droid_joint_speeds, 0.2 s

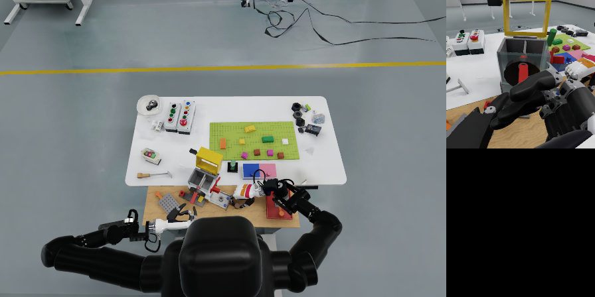R joints 38 -30 22 77 -119 11 36, 280 -96 26, -68 37 -64, 42 90 7, 25, tips -71 112 181, -80 167 200, -69 120 145, -87 120 134, -108 124 126. L joints -47 72 10 -121 -120 15 38, 247 124 180, 85 -33 -42, -36 -93 1, 33, tips -1 139 171, 4 196 183, 17 143 132, 32 153 122, 53 161 116. Camera 17 -17 1193, 45 -1 -89, -1 -100 0

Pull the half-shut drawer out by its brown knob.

[0.04, -0.01, -0.08, 0.01, 0.06, -0.04, -0.01, 0.93, 0.000, 0.000, 0.000, 0.000, 0.000, 0.000, 0.000, 0.000, 0.000, 0.000, 0.000, 0.000, 0.000, 0.000, 0.000, 0.00, 0.00, 0.00, 0.00, 0.00, 0.00, 0.00, 0.61, 0.000, 0.000, 0.000, 0.000, 0.000, 0.000, 0.000, 0.000, 0.000, 0.000, 0.000, 0.000, 0.000, 0.000, 0.000]
